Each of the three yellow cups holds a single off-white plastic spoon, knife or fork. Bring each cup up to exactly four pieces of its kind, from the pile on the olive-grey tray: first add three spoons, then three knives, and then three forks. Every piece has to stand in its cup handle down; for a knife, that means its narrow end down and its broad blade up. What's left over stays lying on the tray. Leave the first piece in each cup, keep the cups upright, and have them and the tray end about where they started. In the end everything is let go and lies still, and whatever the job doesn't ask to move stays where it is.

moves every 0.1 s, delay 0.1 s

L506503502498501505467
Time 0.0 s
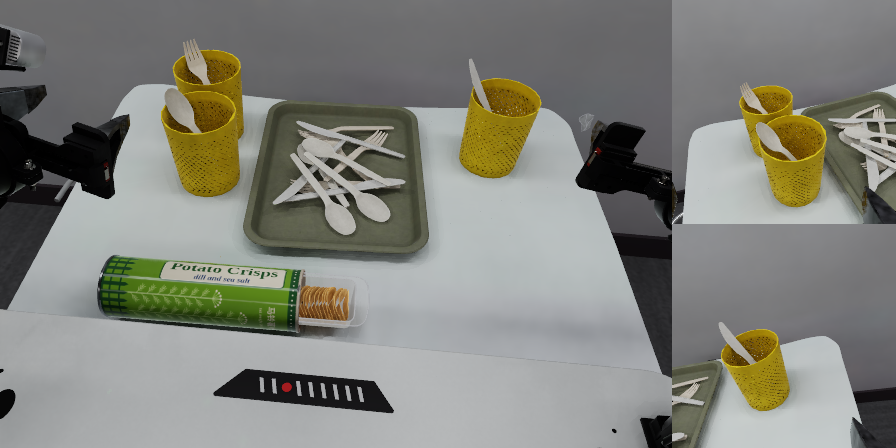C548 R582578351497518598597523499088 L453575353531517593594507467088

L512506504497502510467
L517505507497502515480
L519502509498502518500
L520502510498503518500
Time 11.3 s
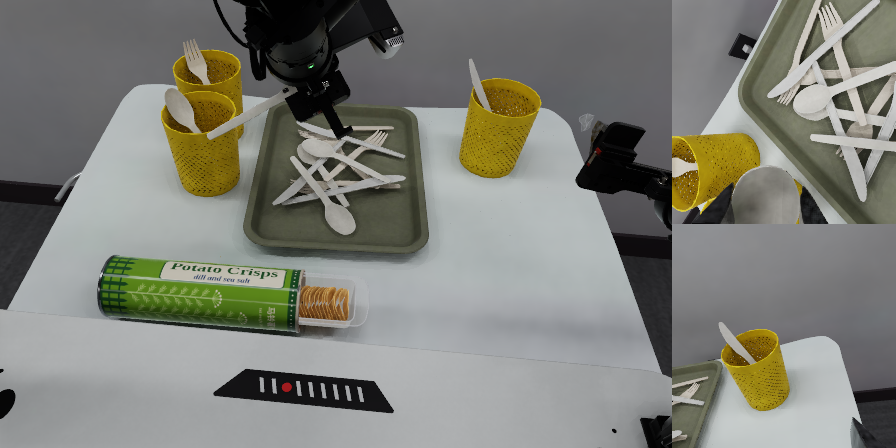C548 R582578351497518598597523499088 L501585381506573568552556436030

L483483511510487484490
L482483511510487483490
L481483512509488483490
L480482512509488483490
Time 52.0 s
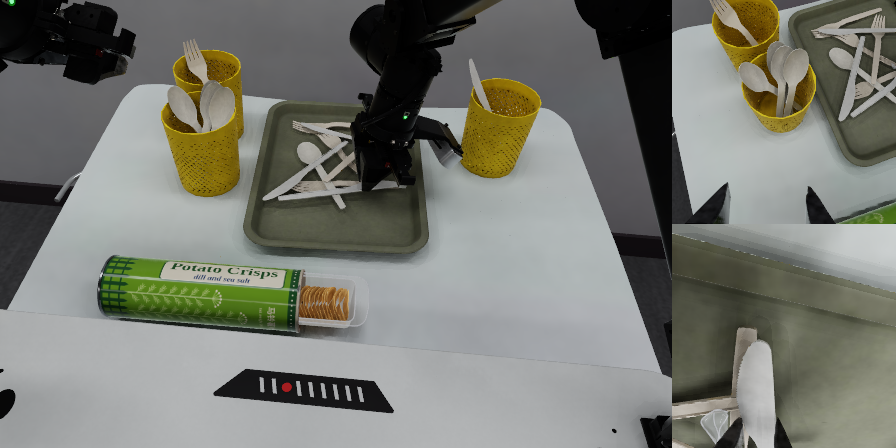C548 R521624379478597496522501402015 L457570360524572564593501464035

R500484500
R503471500504496500490
R504460502508492500490
R506463505512489500490
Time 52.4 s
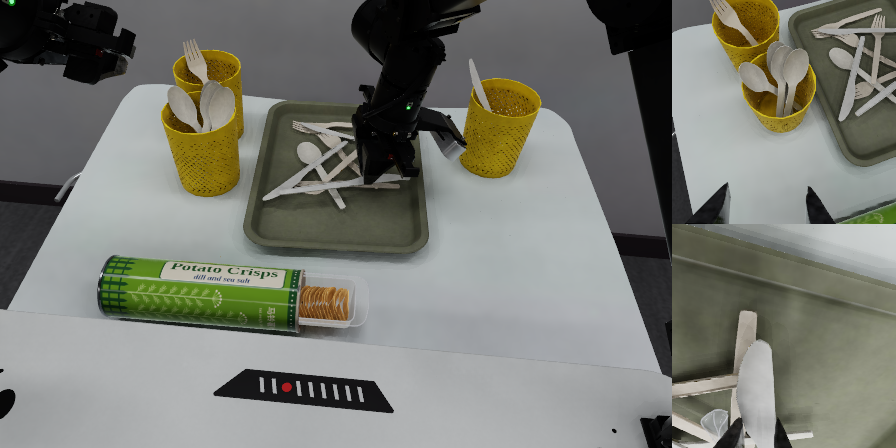C548 R521620379478597496523501403015 L457570360524572564593501464035

R509471504514487498490
R509477505514487497490
R507477507515488498490
R505480506513490498490
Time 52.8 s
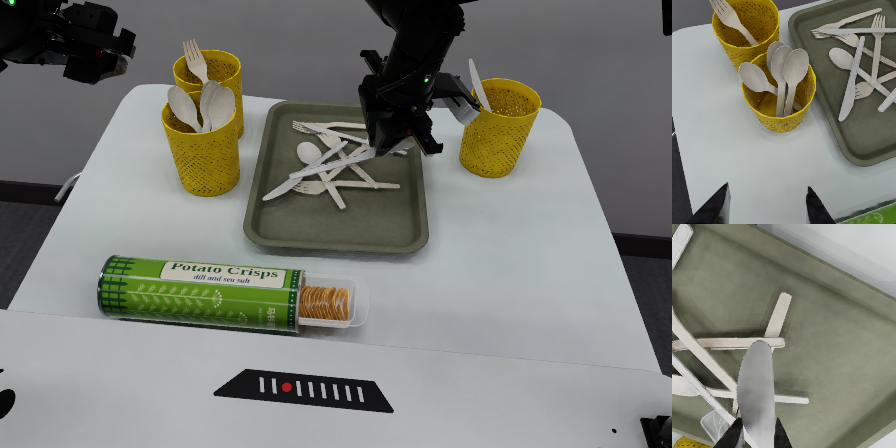C548 R524608380478597508539516409015 L457570360524572564593501464035

R505483506511491498490
R503489505507494499490
R502493503504498500490
R501495503
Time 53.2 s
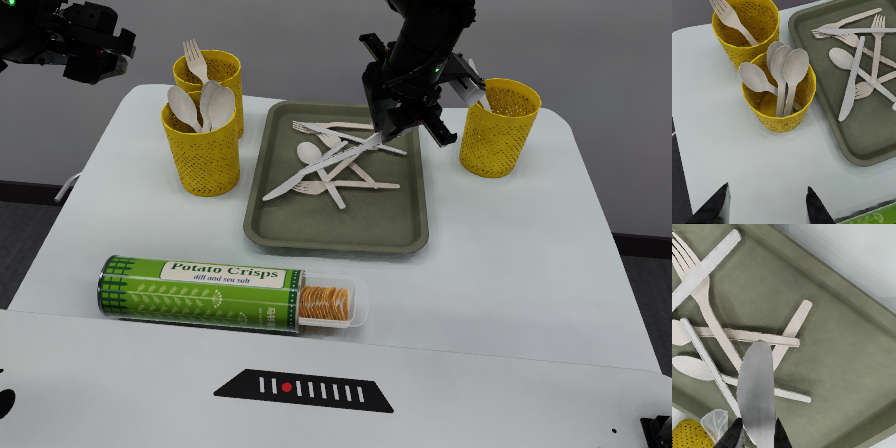C548 R525605381479596516548524416015 L457570360524572564593501464035

R501495503
R501495503
R501495503
R501496503
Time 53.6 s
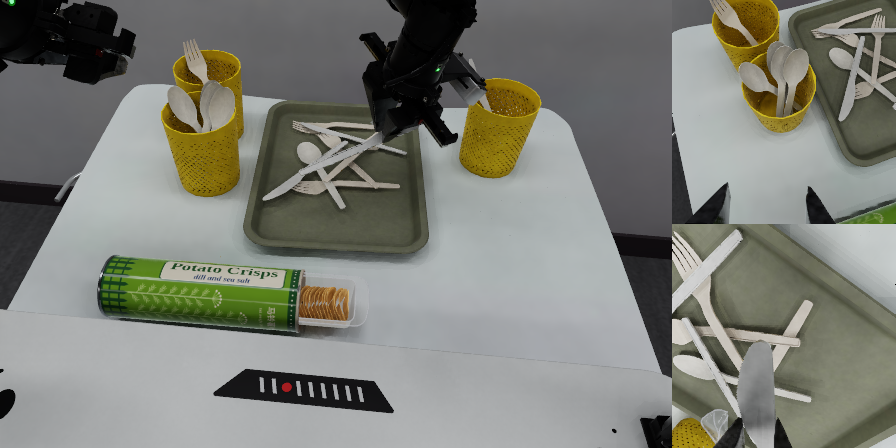C548 R525604381478596516548525416015 L457570360524572564593501464035

R501498501
hold
hold
hold
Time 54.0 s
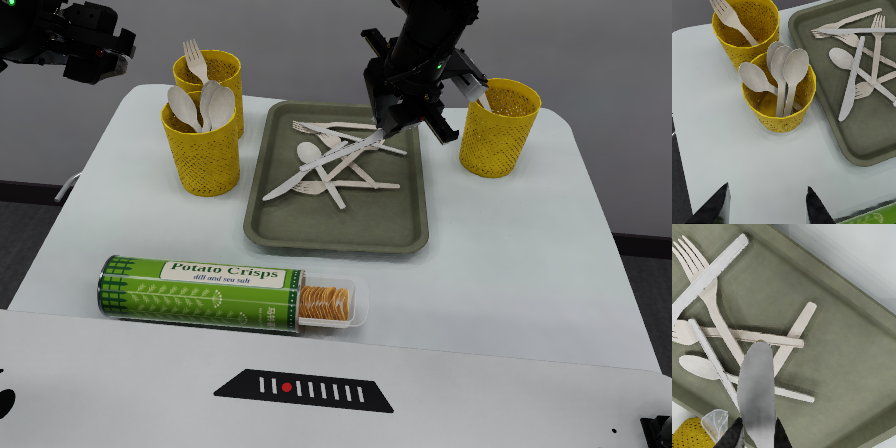C548 R525603382478596518548526416015 L457570360524572564593501464035

hold
R504496503504496499490
R507492505507493498490
R512488509512489496490
R514486511514487495490
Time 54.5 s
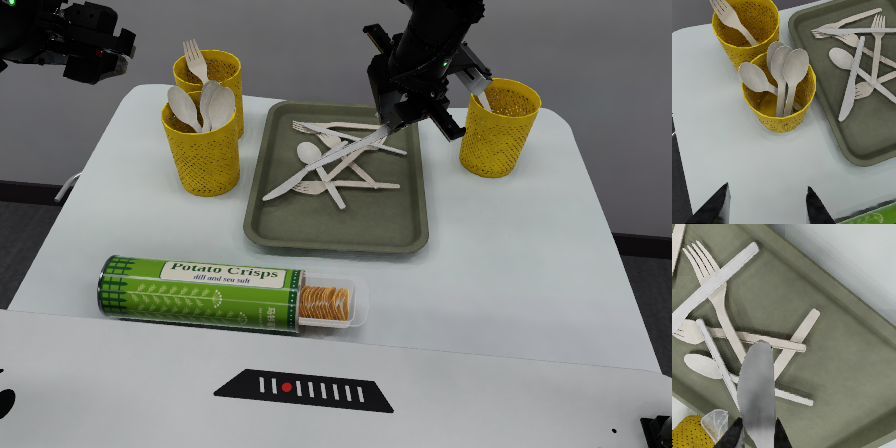C548 R527601382479595522553530420015 L457570360524572564593501464035

R516484512516485494490
R515483512516485494490
R516483512516485493490
R516483513516485492490
